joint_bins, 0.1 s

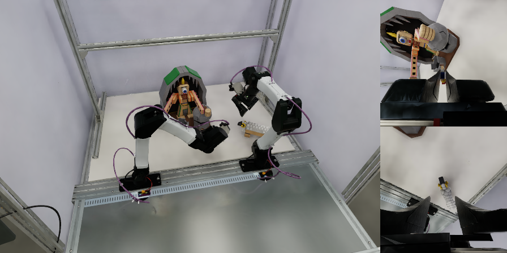R joints 5 69 68 -68 -7 -32, 231 -285 180, 34 17 -92, 60 -79 8, 65. L joints -89 99 55 0 -67 13, 172 -38 125, 93 -25 -29, -38 -48 -79, 11. Camera -687 178 999, 72 -13 -69, -18 -98 0

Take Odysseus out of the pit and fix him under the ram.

121 129 127 125 126 116 199 124 133 125 148 124 147 0
